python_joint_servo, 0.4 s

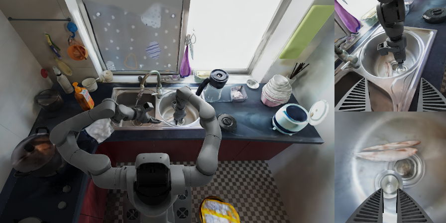R joints 37 -24 -103 -55 102 -76 -6, 565 -174 71, 1 0 -100, 50 -86 0, 30. L joints -22 62 50 -139 -115 70 31, 461 5 353, 46 -51 -72, -85 -48 -20, 110. Camera -195 -36 1329, 57 -3 -82, -2 -100 2
right.servo_j([0.647, -0.414, -1.801, -0.968, 1.775, -1.322, -0.098])
right.gripper.move(0.030)
left.servo_j([-0.386, 1.080, 0.866, -2.426, -2.013, 1.228, 0.537])
left.gripper.move(0.110)

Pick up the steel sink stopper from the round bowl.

right.servo_j([0.692, -0.333, -1.938, -0.887, 1.794, -1.283, 0.011])
right.gripper.move(0.031)
left.servo_j([-0.494, 1.084, 0.987, -2.419, -1.985, 1.189, 0.499])
